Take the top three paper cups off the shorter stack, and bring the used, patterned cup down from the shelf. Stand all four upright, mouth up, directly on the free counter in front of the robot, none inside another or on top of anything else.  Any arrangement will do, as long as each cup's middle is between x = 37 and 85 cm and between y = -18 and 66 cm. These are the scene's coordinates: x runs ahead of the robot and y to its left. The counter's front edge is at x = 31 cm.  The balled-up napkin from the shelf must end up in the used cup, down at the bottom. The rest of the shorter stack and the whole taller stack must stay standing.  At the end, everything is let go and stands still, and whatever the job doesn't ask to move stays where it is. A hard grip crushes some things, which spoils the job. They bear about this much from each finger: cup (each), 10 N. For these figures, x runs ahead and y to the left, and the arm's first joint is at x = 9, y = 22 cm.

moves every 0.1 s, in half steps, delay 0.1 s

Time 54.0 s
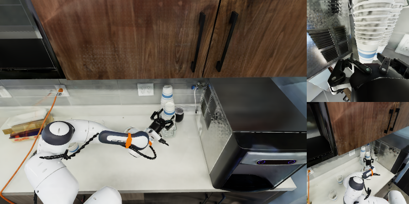C544 R530697434563473573424499565089e401648341

R510514533494494499500
R503510520494494499500e502526506
R498508514494496499500e497520502
R496506511497496500500
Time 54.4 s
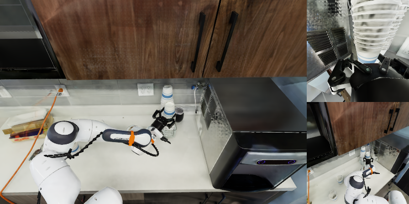C544 R532698437563473573424500565089e403651343

R494506509
R495504506
R495502504
R497502502
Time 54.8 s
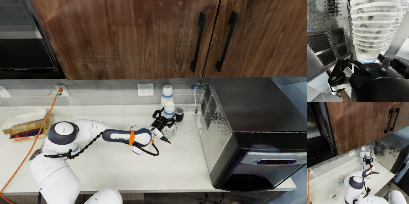C544 R531699438562474574423500564089e403652343

R496500501
R496500501
R496500501
R496500501
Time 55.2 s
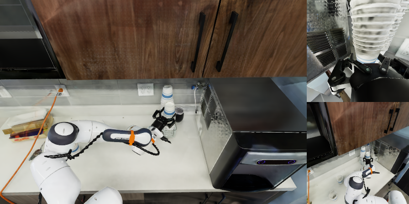C544 R531699438561474575423500563089e403653343

R497498500
hold
hold
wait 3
R500500497499500498486
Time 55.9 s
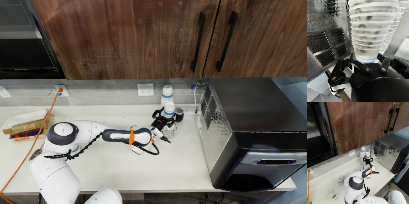C544 R531699438561474575423500563089e402653343

R500500497499500498486
R500498497500500500489
R502498496
R502498496e492512496
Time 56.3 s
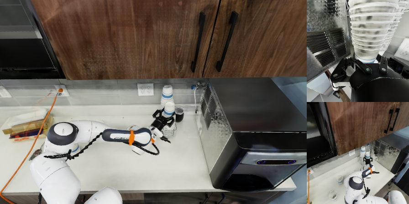C544 R531699438561474575423500563076e402653343

Re490516497
R500482497
R499464498
R499426498
R499394498
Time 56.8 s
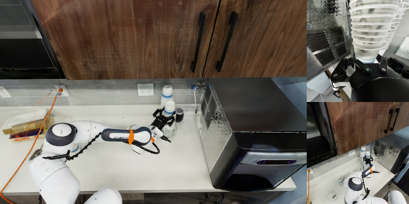C544 R531696438561474575422501563076e401653342

R498366497
R496354495
R497380492500502507500
R498408491500502507500
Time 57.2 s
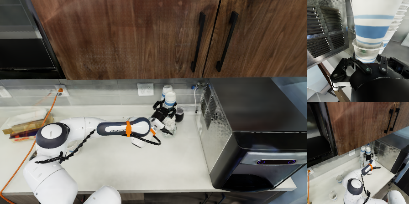C544 R531673439559472576422503562076e398647339

R500454493500502507500
R502484496500502507500
hold
R498504501
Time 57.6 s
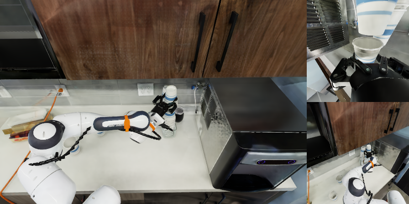C544 R531666438560473575422501563076e398641336

R497502502
R495502504
R495502504
R498502504
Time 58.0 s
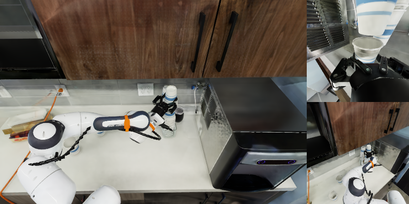C544 R531667438561474575422500563076e398640336

hold
hold
hold
hold
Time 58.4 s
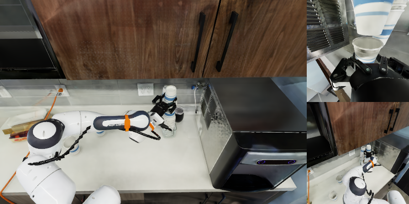C544 R530667438561475575422500563076e398638335

R482500489505496506500
R460502477510492517500
R412502456523484538500
R371502439535478556500
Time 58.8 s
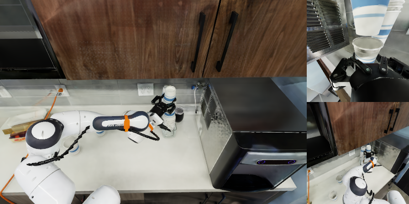C544 R527668437561477575422493562076e396633331

R350510438545472576500
R347522440551468591500
R364544460558468607500
R384558480561468617500
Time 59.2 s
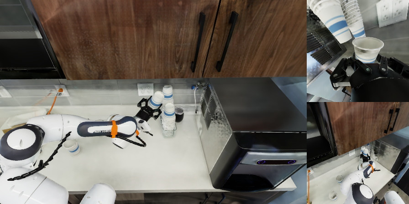C544 R502674431556485581425450543076e393621316

R400568500564472627500
R408576517563474633500
R408578527561478637500
R411578532559482641500e631424521
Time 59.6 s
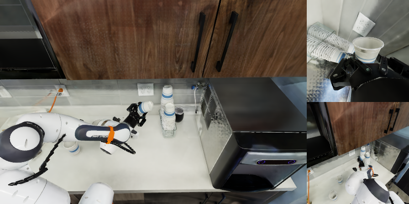C544 R485686432550496586461410518076e401608310

R417578535554488645500e614448532
R417578540552492646500
R420578543548498647500
R417586543542502646500
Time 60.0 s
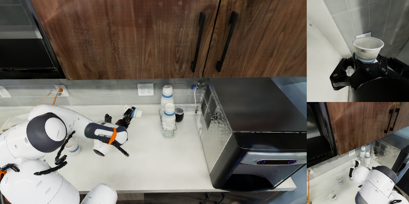C544 R465701437540509591540409491076e416600313

R417602540535506646500
R419618539528508647500
R431634535520512636500
R444650532513514623500
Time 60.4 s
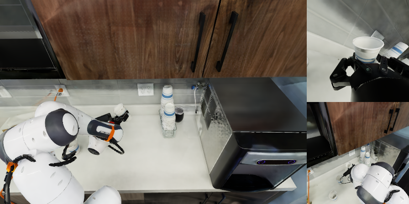C544 R447711443529517594590461480076e420601319

R472664523505514589500
R495676514499512558500e463600593
R516668505495510534500e462600586
R527652502494510519500
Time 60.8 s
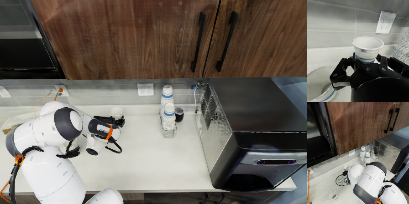C544 R439725446524523594597495477076e418608326

R533628500497508512500
R533612498497508510500
R534598495498508507500
R534590492498508507500
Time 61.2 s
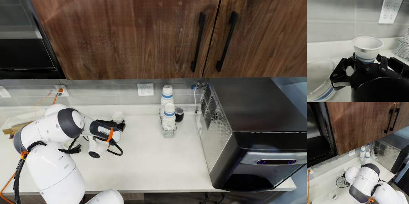C544 R439734447523524594597497477076e416614332

R536584491498510507500
R537582489496510508500
R538576487496510508500
R539570485498510507500
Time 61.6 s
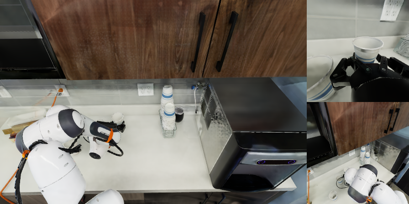C544 R438737448523524594597497478076e414617333

R539566485498510507500
R539564485498510507500
R539562485496510508500
R538562484496510508500
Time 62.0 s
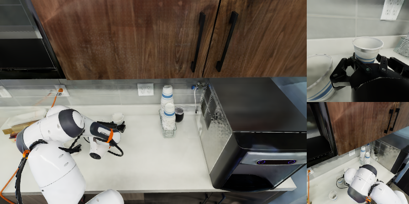C544 R439738448523524594597497477076e414618334

R535560486496510505500
R526550488498506504500
R514536492
R504518495
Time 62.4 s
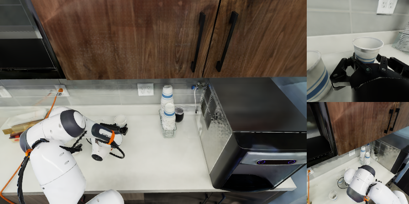C544 R443745446526526593596500474076e413621336

R500504497
R499494498
R499492498
R499492498
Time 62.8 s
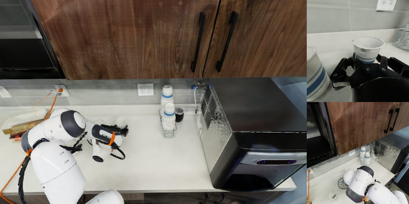C544 R443746446526526593596500473075e413623337

R500494497
R499494496
R499494496
R499494496
R499494496
R499494496
R501496494
R501498494
R501500494
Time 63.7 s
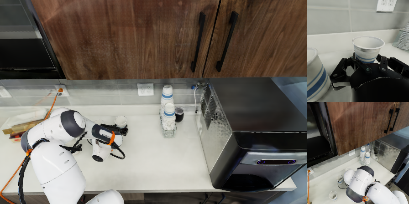C544 R443745446526526593596501473075e413623337

R499500496
R499500498
hold
hold
